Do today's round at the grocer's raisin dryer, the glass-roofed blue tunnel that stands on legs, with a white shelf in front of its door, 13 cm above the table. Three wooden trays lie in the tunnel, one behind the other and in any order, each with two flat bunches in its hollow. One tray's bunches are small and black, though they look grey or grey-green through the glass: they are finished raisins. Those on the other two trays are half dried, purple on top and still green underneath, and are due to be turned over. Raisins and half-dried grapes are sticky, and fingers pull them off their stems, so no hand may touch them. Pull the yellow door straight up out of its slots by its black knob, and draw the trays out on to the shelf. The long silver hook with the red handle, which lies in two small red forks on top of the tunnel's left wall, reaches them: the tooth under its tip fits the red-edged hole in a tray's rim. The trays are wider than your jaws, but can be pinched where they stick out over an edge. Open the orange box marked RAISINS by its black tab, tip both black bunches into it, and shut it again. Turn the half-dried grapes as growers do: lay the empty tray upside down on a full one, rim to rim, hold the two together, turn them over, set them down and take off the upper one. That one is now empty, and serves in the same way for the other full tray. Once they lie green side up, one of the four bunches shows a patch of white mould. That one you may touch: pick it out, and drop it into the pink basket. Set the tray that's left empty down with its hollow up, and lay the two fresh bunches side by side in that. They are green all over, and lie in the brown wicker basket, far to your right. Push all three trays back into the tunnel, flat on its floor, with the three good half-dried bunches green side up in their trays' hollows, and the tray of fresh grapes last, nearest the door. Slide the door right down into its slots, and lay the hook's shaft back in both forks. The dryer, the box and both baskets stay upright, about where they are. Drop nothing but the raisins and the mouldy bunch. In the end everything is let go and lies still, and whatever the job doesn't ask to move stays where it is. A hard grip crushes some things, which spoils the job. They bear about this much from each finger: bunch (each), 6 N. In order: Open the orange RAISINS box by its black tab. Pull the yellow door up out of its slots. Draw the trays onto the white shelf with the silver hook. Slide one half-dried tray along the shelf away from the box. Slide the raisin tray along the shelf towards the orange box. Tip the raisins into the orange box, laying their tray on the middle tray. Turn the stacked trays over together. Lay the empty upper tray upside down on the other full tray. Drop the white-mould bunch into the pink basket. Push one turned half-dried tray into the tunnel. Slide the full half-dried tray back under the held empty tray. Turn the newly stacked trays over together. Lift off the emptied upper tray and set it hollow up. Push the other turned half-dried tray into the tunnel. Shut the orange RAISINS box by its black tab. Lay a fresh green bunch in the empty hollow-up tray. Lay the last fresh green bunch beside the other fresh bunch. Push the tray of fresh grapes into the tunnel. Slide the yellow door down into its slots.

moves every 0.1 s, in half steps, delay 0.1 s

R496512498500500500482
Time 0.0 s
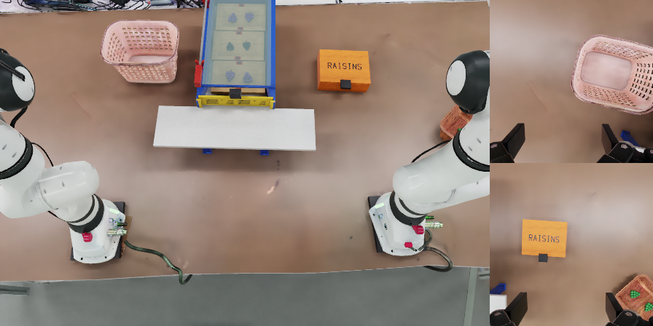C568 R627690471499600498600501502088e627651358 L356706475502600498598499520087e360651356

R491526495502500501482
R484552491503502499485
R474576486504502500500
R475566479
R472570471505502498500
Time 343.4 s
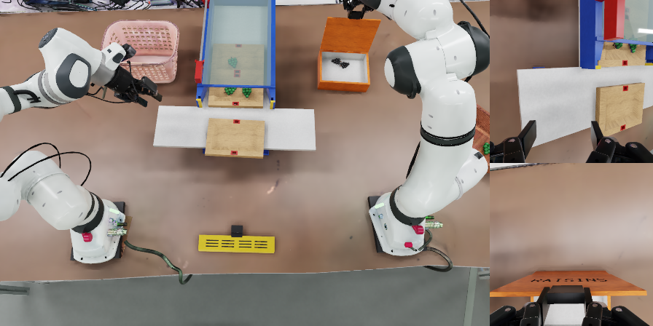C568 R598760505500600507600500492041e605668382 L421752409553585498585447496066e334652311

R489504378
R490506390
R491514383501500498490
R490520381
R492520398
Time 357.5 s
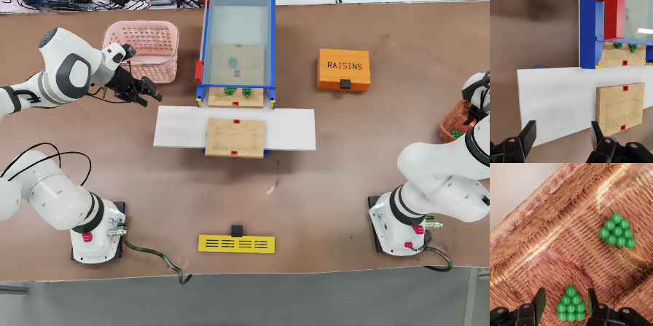C568 R706808408499600499506499400051e653654355 L421752409553585498585447496066e334652311

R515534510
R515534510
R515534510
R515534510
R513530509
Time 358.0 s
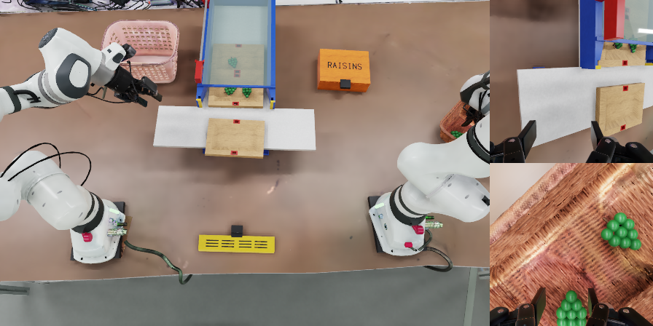C568 R706811408499600500506500400051e655656357 L421752409553585498585447496066e334652311

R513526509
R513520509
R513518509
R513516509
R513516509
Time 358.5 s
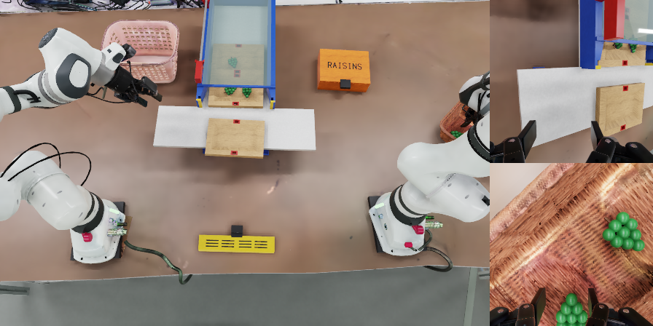C568 R707813409499600500506500400051e656656358 L421752409553585498585447496066e334652311

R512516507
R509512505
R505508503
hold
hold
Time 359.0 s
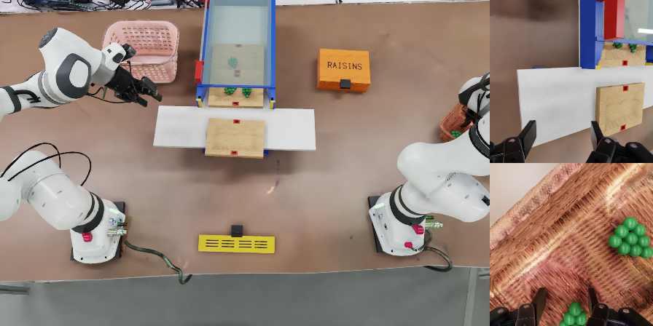C568 R708815410500600500506500400051e658658359 L421752409553585498585447496066e334652311

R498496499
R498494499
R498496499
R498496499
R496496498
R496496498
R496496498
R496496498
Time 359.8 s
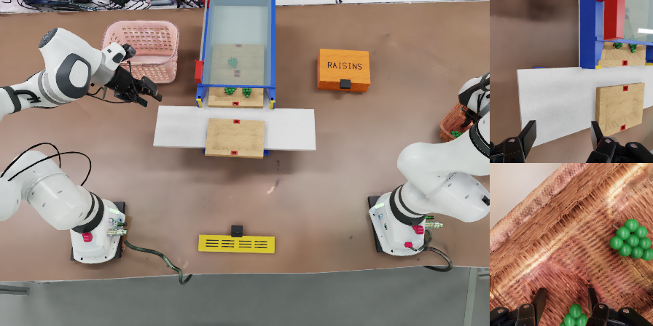C568 R708815410500600500507500400051e658658360 L421752409553585498585447496066e334652311

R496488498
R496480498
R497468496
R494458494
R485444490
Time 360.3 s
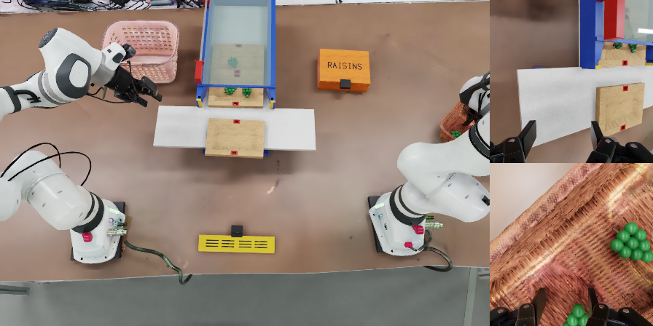C568 R710813411501600501506501400051e657657358 L421752409553585498585447496066e334652311

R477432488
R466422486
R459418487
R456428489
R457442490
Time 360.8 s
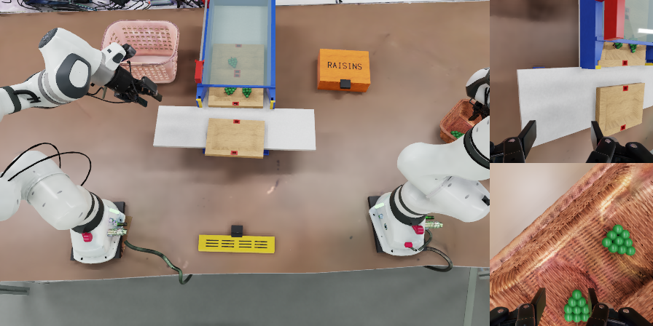C568 R709802410502600501506501400051e650653352 L421752409553585498585447496066e334652311

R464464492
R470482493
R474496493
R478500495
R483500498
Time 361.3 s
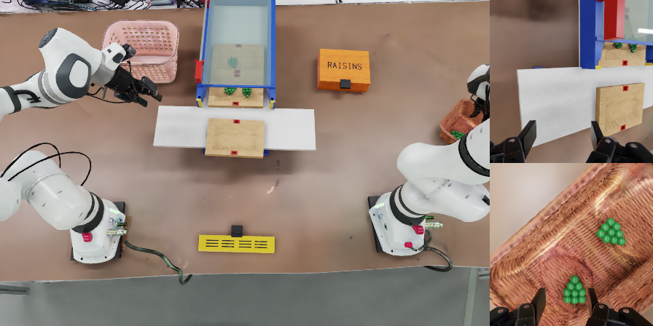C568 R706796409501600500507500400051e645650347 L421752409553585498585447496066e334652311

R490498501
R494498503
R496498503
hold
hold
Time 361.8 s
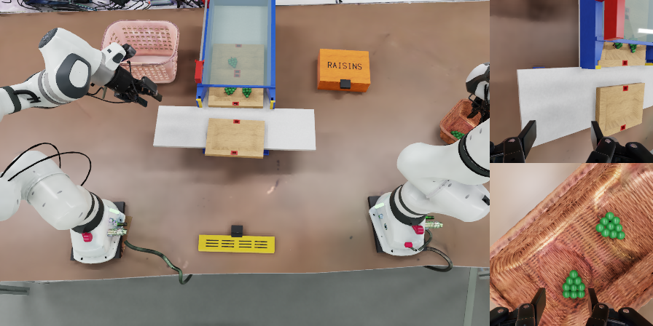C568 R704796409500600500506500400051e644650347 L421752409553585498585447496066e334652311

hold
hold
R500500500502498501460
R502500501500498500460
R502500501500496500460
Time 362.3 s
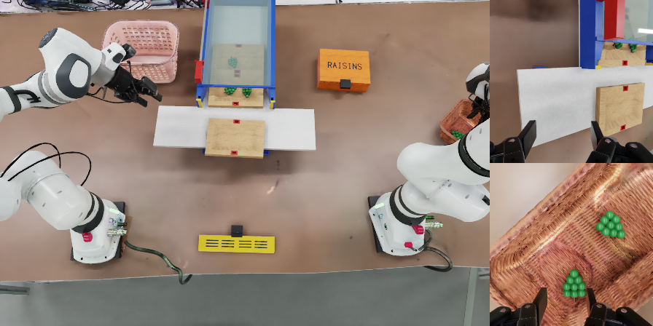C568 R704796409500600500506500400043e644650347 L421752409553585498585447496066e334652311

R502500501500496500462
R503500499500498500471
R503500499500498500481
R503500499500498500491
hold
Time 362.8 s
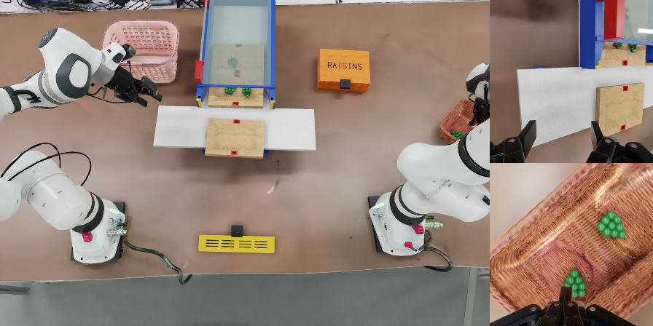C568 R703796409500600500507500400000e644650347 L421752409553585498585447496066e334652311

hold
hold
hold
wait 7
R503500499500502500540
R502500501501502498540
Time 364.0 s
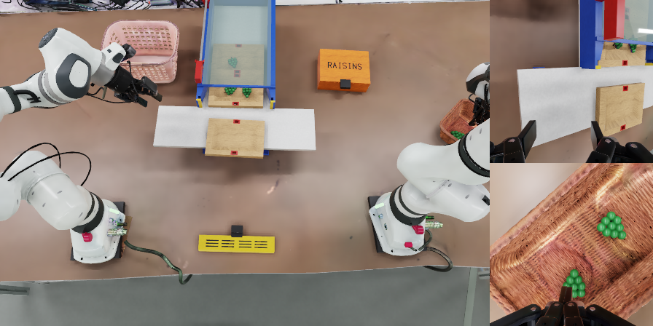C568 R704796409500600500508500400001e644650347 L421752409553585498585447496066e334652311

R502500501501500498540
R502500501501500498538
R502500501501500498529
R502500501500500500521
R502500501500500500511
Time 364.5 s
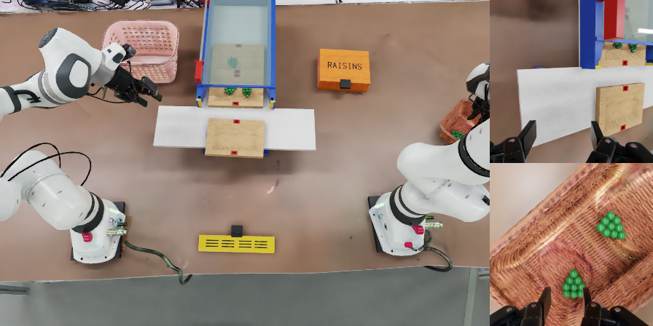C568 R704796409500600500507500400044e644650347 L421752409553585498585447496066e334652311

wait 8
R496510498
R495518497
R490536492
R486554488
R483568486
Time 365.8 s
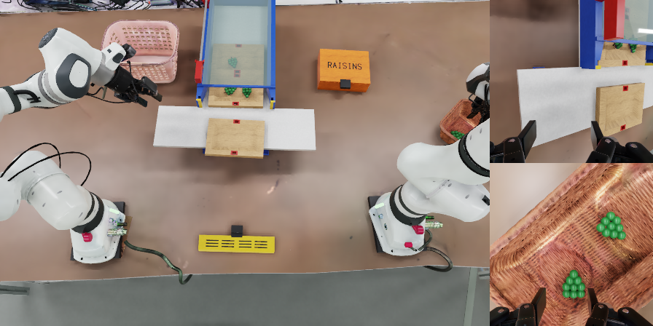C568 R703797409500600500507500400051e645650348 L421752409553585498585447496066e334652311

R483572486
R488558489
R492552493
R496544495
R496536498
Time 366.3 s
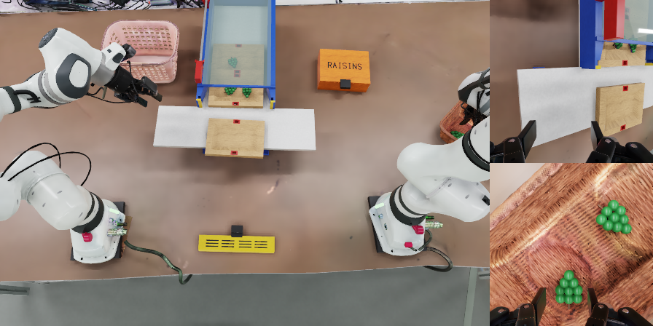C568 R701806407499600500507500400051e649652352 L421752409553585498585447496066e334652311

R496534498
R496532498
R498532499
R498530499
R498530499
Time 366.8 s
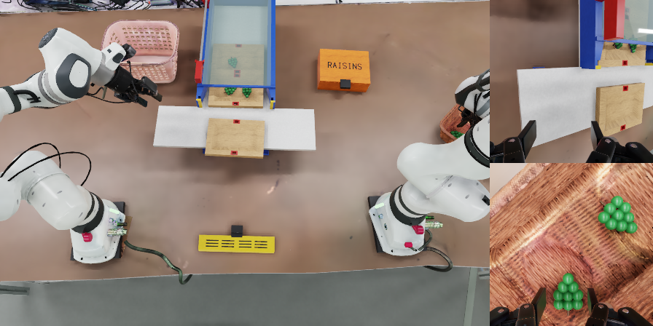C568 R701810407499600500507500400051e652654354 L421752409553585498585447496066e334652311

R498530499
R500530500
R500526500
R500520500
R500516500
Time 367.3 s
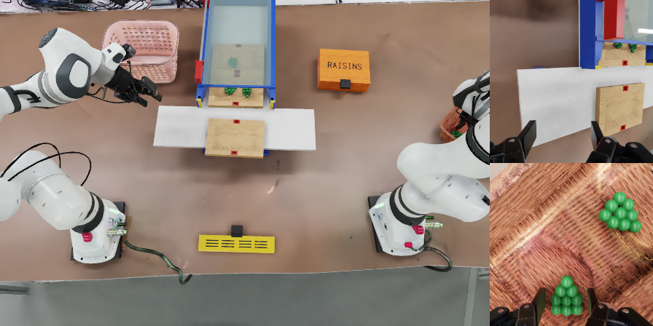C568 R701813407499600500507500400051e653655356 L421752409553585498585447496066e334652311

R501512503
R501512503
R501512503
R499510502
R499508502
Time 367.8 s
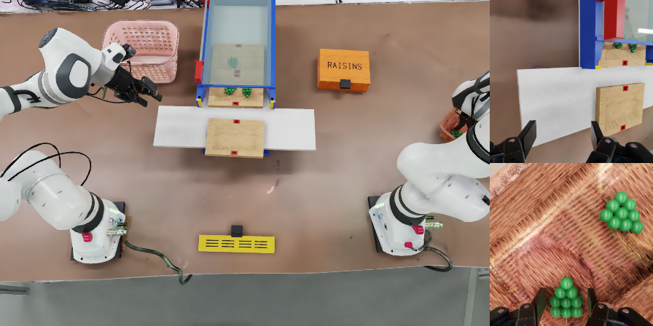C568 R701814407499600500508500400051e654655357 L421752409553585498585447496066e334652311

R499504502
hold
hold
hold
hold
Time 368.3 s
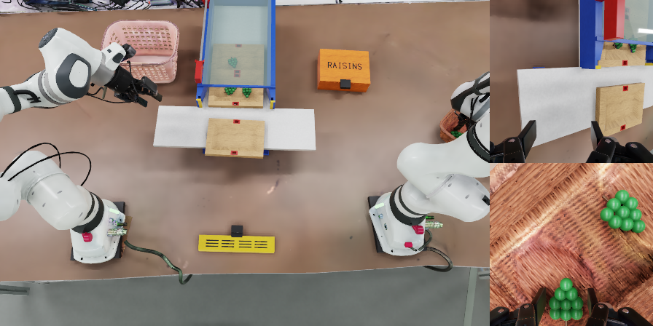C568 R701815407500600500507500400051e655656357 L421752409553585498585447496066e334652311

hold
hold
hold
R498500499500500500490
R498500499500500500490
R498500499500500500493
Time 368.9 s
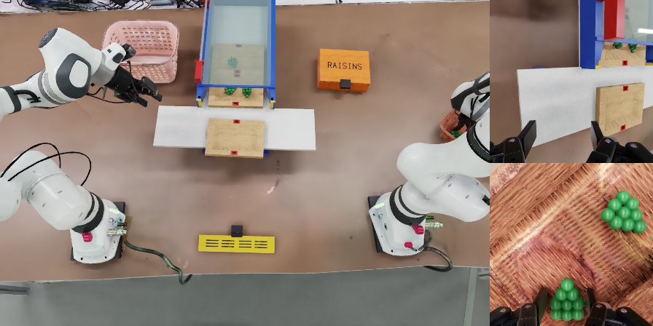C568 R701815407500600500507500400044e654656357 L421752409553585498585447496066e334652311

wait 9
R501490498
R501480498
R499460497
R499440497
R497408496
R494380494
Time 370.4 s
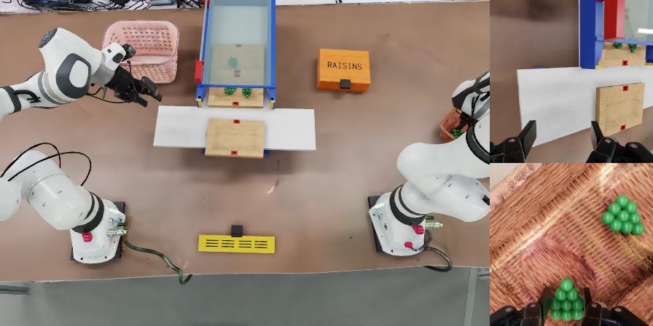C568 R702812408501600500507500400040e652654355 L421752409553585498585447496066e334652311

R492352493
R489332494
R485322494
R484318496
R481334497
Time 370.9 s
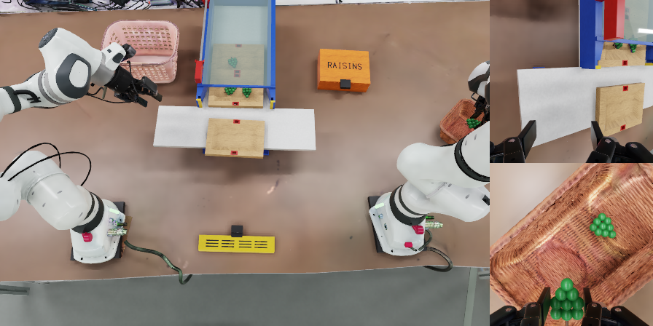C568 R703788407502600499507499400040e639648341 L421752409553585498585447496066e334652311

R482354499
R481390501503498506500
R483418502503496506500
R484452505503496506500
R485474506501496507500
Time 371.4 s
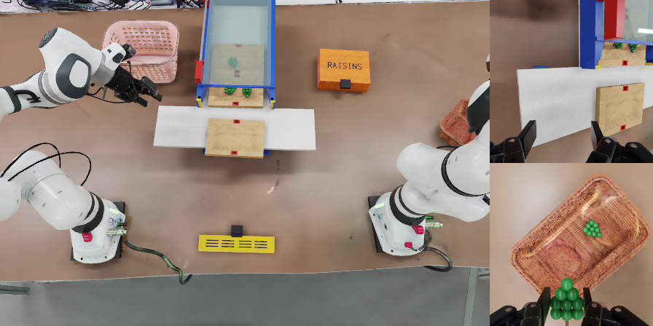C568 R703765406503600500506500400040e626646329 L421752409553585498585447496066e334652311

R485486506501496507500
R485490506501496507500
R486490508502496508500
R486490508502496508500
R489490508502496505500
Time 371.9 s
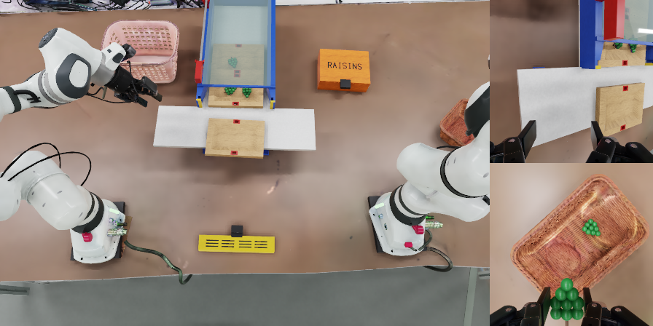C568 R702764406502600500506500400040e625646328 L421752409553585498585447496066e334652311

R494492506
R498496504
hold
R502500496
R503502495
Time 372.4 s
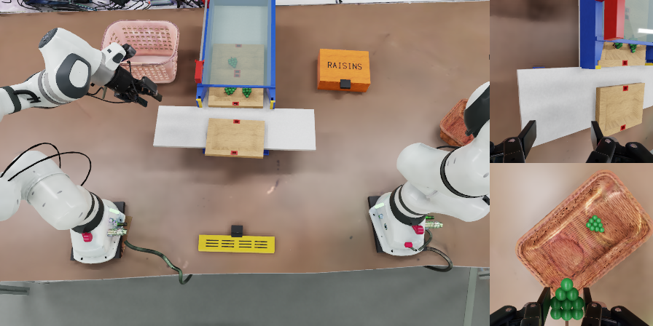C568 R701763407500600500508500400040e625646328 L421752409553585498585447496066e334652311

R503500495
R502500496
hold
hold
hold
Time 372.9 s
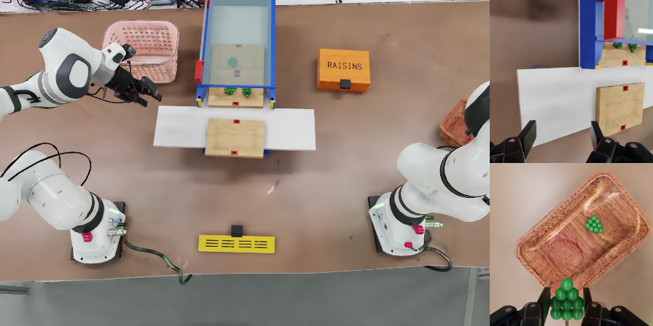C568 R701763407500600500508500400040e625646328 L421752409553585498585447496066e334652311

R495500504e502500501
R488500518500496500500e505500503
R474498540500490500500e510500508
R455496569500484500500e515500515
R435494599500478500500e522500523
R412494623499474502500e527500533
R388496642499470502500e532500545
R364498654499468502500e533502557
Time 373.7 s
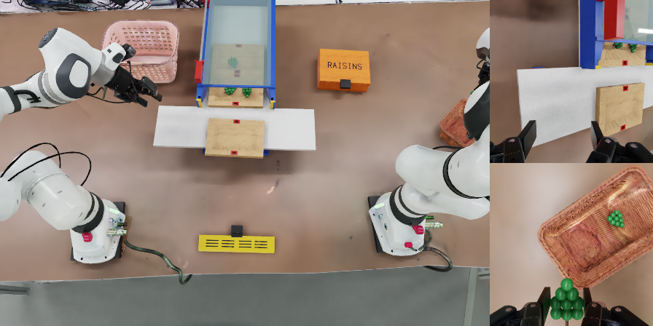C568 R690760420501600501521501402040e626646329 L421752409553585498585447496066e334652311

R337500662497464501500e529504568
R307502661497462501500e523506579
R279504655497458501500e512508586
R249506643497456501500e500512591
R318510599496470500500e500510575
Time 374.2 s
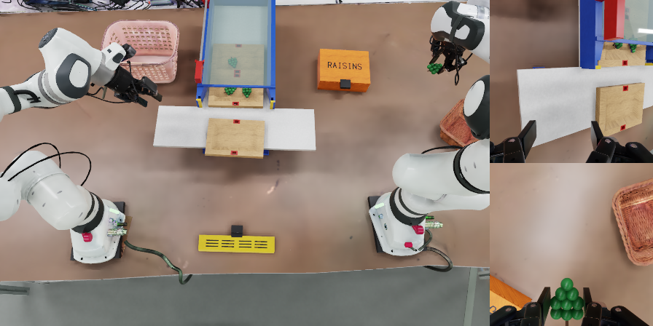C568 R655758447500600503548502412040e628646337 L421752409553585498585447496066e334652311

R301512585496470500500e490512577
R275512571496466500500e477516579
R219514561496458500500e459520583
R278514543496470500500e465518568
R256516522496468498500e453520565
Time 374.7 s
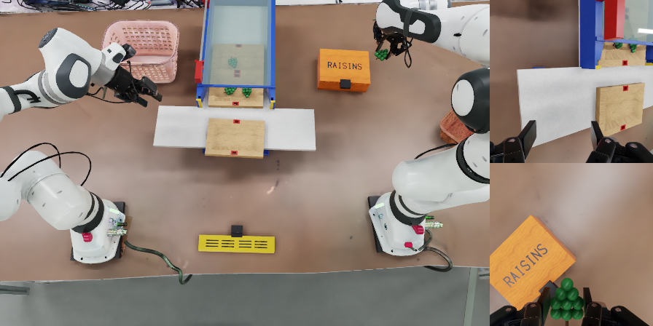C568 R610758460499600502569502428040e624648347 L421752409553585498585447496066e334652311

R241520498496464498500e437524561
R201522471499458497500e419528556
R271520473497470496500e432524545
R264524449497470496500e422526539
R265526429498468495500e415530531
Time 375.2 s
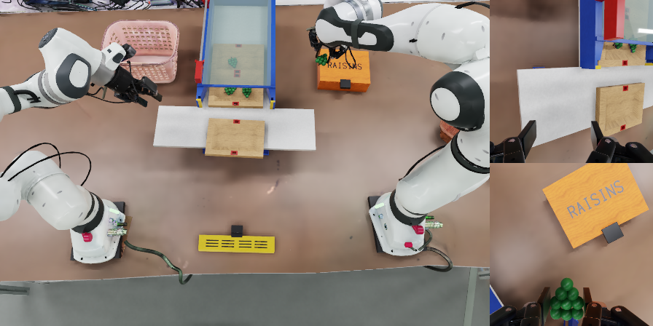C568 R560759455498600501586502449040e614651354 L421752409553585498585447496066e334652311

R238528396500462496500e402534522
R302526417500474496500e421528516
R304528395500474496500e417530507
R315528383500474496500e416532500
R306530358500470496500e410534490
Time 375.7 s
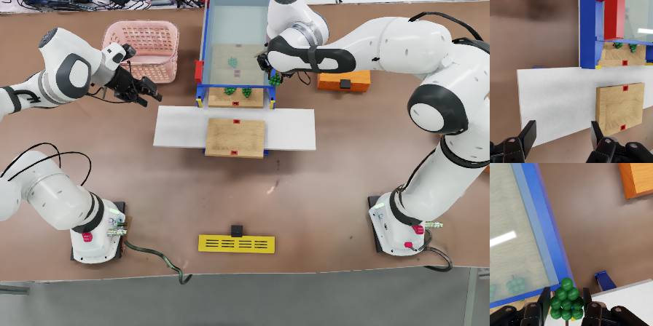C568 R518761434498600500596502471040e601654355 L421752409553585498585447496066e334652311

R306532337500470496500e408536481
R325534336500472496500e410536476
R357532353503478495500e420534475
R390530381503482495500e433532477
R422526414503488495500e446528482
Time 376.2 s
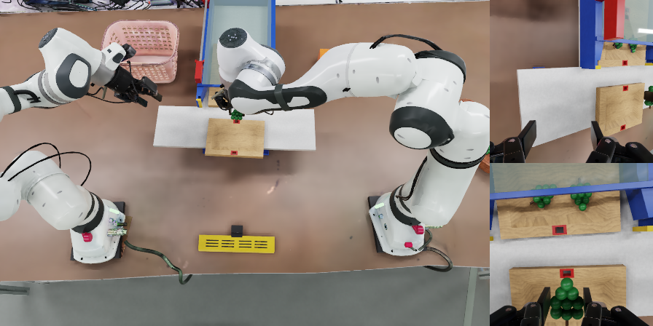C568 R486763401498600499600502493040e589658350 L421752409553585498585447496066e334652311

R449524452503494495500e460522490
R472520485e471518495
R486518504504504497500
R493518512504506497500
R496518511504506497500
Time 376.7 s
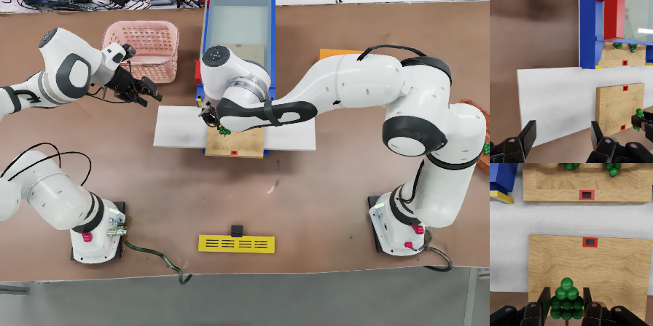C568 R478764391498600498600502499040e584660348 L421752409553585498585447496066e334652311

R493518508504504497500
R493518505504504497500
R491516504
R492512502
R494506503
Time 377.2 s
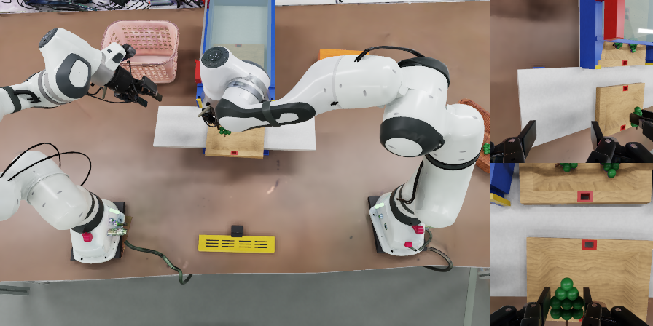C568 R478766392499600499600501497040e583661348 L421752409553585498585447496066e334652311

R497502505
R501498507
R502498505
R503498504
hold
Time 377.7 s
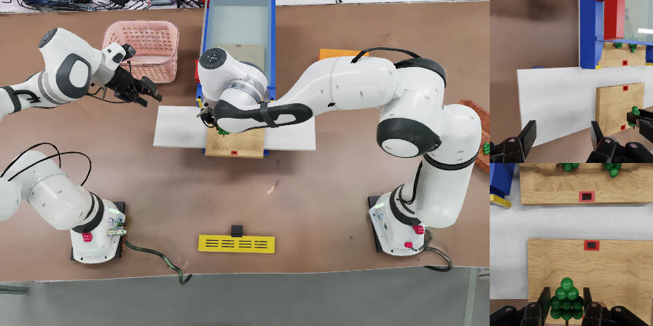C568 R477767392500600500600500496040e582662348 L421752409553585498585447496066e334652311

hold
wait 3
R501508498
R502516496500502500500
R504534493
R507550492500504500500
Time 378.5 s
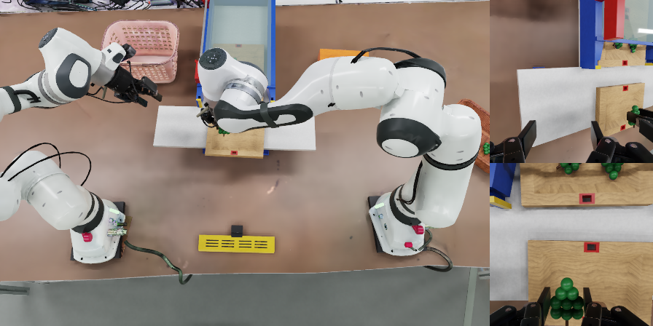C568 R477767393500600500600500496040e582662348 L421752409553585498585447496066e334652311

R505562491500506500500
R507564492
R504558493
R503550495
R502540496
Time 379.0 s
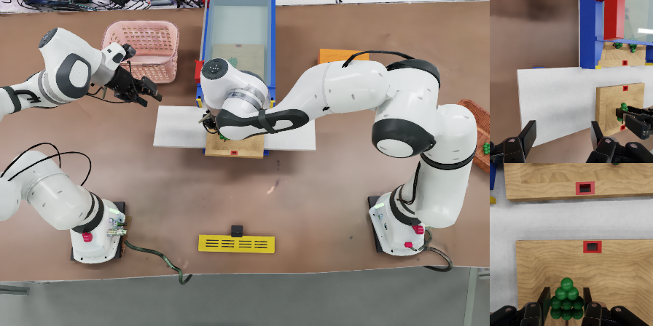C568 R478776392500600500600500494040e580663349 L421752409553585498585447496066e334652311

R504534497
R504524497
R504516497
R504510497
R504506497
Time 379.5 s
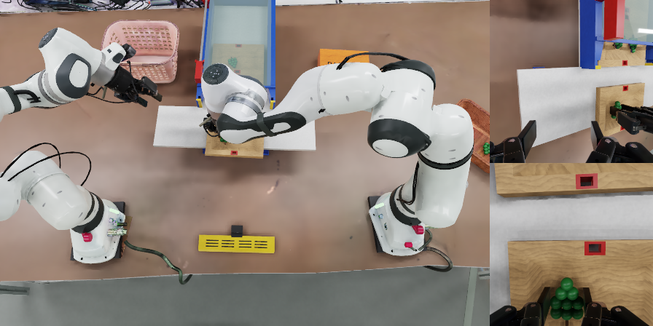C568 R478781392500600500600500494040e579665349 L421752409553585498585447496066e334652311

R504506497500500500507
R504504497500500500507
R501502498500500500505
hold
hold
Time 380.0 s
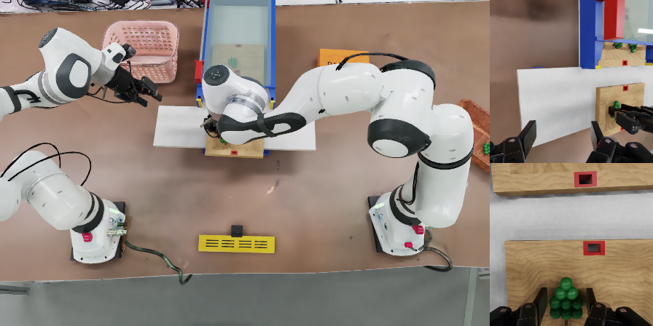C568 R478782392500600500600500494048e579664349 L421752409553585498585447496066e334652311

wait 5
R501488498
R501476498
R501450498
R501426498
R504394497498500499460
R508374498497500496460
R509370496497500496460
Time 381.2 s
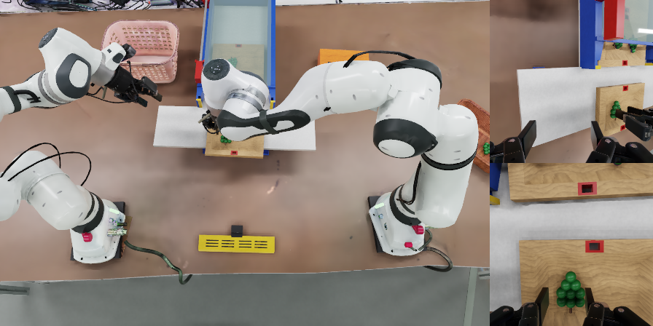C568 R477773392498600501600502494039e581662348 L421752409553585498585447496066e334652311

R509374496497500496466
R509402496497500496475
R508426498497500494485
R508458498497500494494
R505480498497500494500
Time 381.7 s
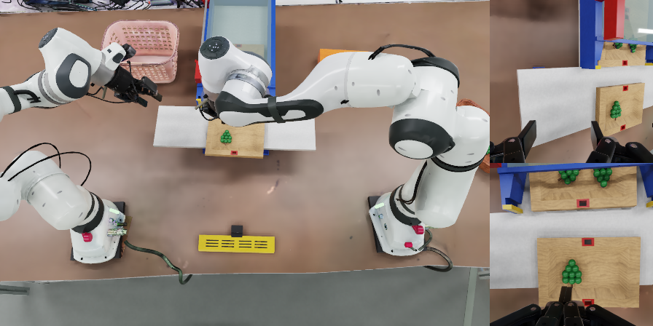C568 R477753392497600501600503494000e587658346 L421752409553585498585447496066e334652311

R504492500
R504496500
R504494500
R504494500
R502496501
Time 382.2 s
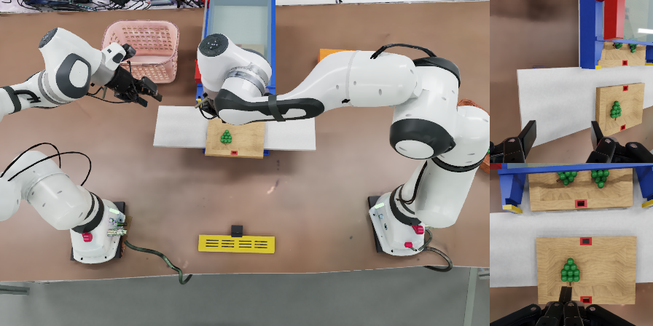C568 R478752391499600501600501494000e587658346 L421752409553585498585447496066e334652311

hold
R496502503
R496504503
R496504503
hold
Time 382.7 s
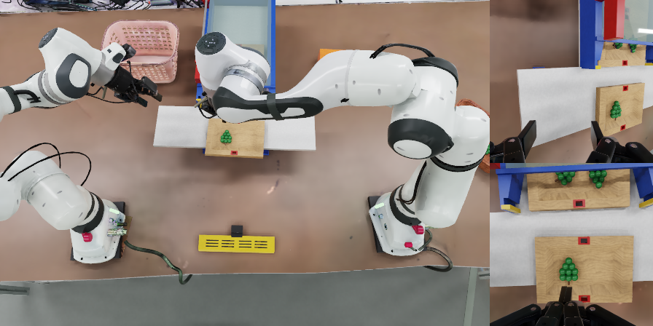C568 R478751391500600500600500493000e586659346 L421752409553585498585447496066e334652311

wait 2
R502496496
R502498496
R505498503e504496500
R515502522e509496505
R533506552499502502500e514494512
R555512587499504502500e521494520
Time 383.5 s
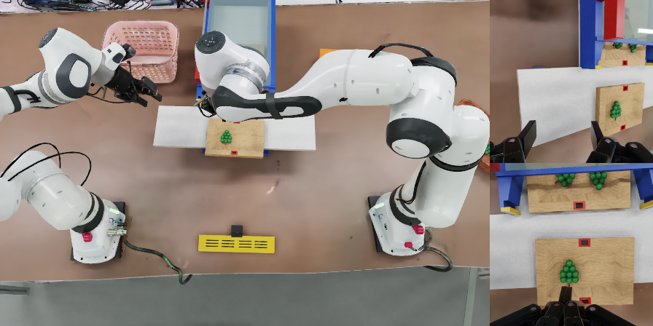C568 R478752393500600500600500493000e586659347 L421752409553585498585447496066e334652311

R580520621499506502500e529492530
R608528648499506502500e538490534
R634536669501506503500e547488539
R661540681503508504500e558484541
R690542686503510504500e567482536
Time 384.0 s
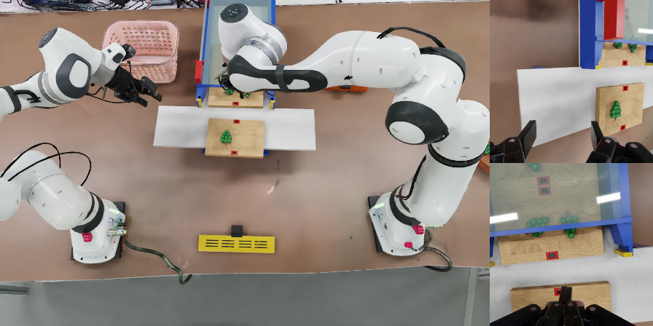C568 R495755419502600499599498487000e590659354 L421752409553585498585447496066e334652311

R722542682504510505500e578478533
R665528620504506505500e562480516
R686528610504506505500e568478510
R714530605506506506500e574476506
R769540613507510504500e588476505
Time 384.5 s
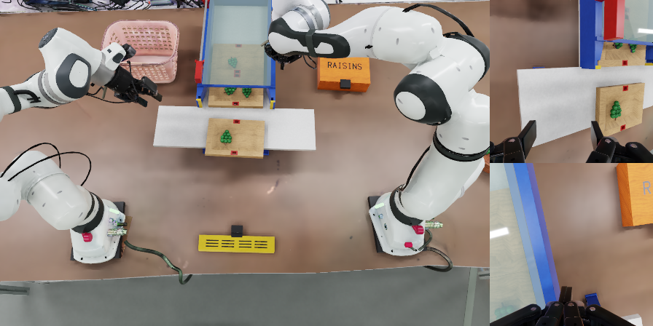C568 R531763452502600498598498478000e600658363 L421752409553585498585447496066e334652311

R714530580507506504500e572478498
R741534568505508503500e575478493
R760536546505508503500e577478488
R809542532506512501500e587476482
R738530514506508501500e570478477
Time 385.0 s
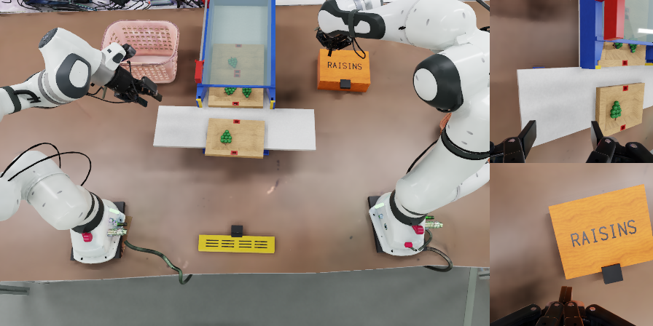C568 R579770471501600497595499470000e614656367 L421752409553585498585447496066e334652311

R755532491508508502500e571478470
R763534466508508502500e570478463
R797540436509512500500e576478453
R724530440507508499500e557480458
R728530417507508499500e554480452
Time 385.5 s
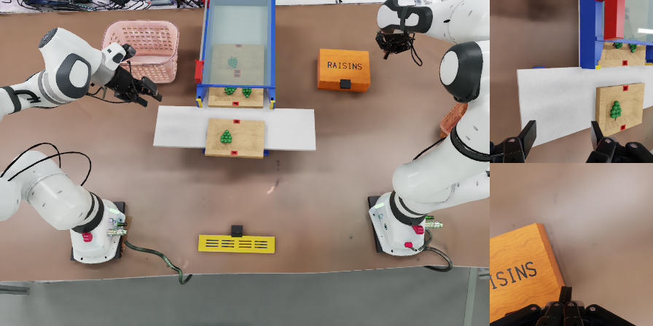C568 R633778470499600497592500460000e628655366 L421752409553585498585447496066e334652311

R720530392507508499500e550480445
R742534361508510498500e552480437
R679524386506508497500e537482445
R670524367506508497500e532482442
R655524354506508497500e526482439
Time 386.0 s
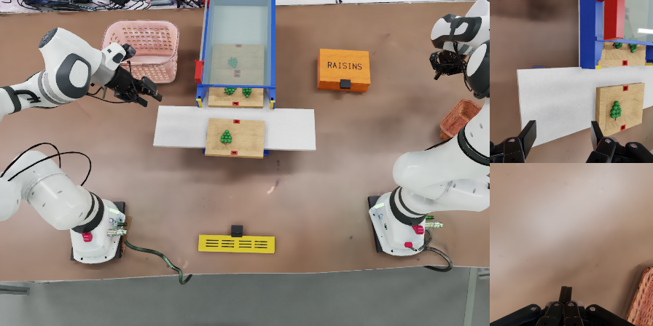C568 R678785451498600497588500452000e640653361 L421752409553585498585447496066e334652311

R660528328506508497500e525482434
R660528307507510495500e523482428
R640526301507510495500e516482429
R611522310506508494500e507484433
R580518327506506494500e498484437
